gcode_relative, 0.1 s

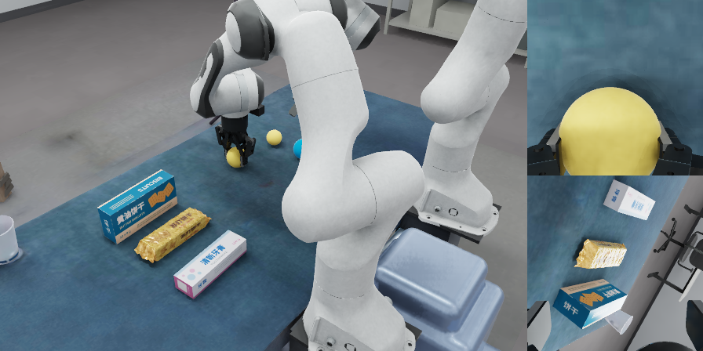R 376 -109 228, 1 89 -46, -43 42 80, 85. L 540 -54 27, 1 0 -100, -100 1 -1, 49. Camera -287 849 836, 51 -63 -58, -78 -62 0

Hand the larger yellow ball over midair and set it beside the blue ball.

T1 G91 G1 X-1.6 Y6.8 Z7.2 A3.8 B4.0 C-1.0 S85.0
T2 G91 G1 X-0.3 Y0.1 Z0.2 A0.0 B0.0 C0.0 S8.3
